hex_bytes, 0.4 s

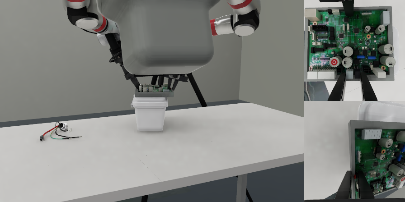R 86 212 1337, -25 97 0, -97 -25 -2, 13. L -64 205 1324, 51 86 1, 2 0 -100, 28. Camera 382, 0 20 98, 100 0 0

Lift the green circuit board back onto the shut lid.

8028077FE7FF80D809AFA8067FC7FC8058067F68B2
